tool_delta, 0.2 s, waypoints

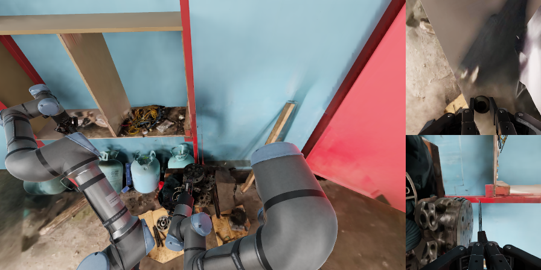R -76 780 448, 14 18 97, 3 -98 18, 2. L -831 722 747, 0 100 0, 36 0 93, 27. Camera 917, -1 71 70, 100 2 0

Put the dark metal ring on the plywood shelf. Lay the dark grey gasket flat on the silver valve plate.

R499491501500500500498 L500500508500500500487
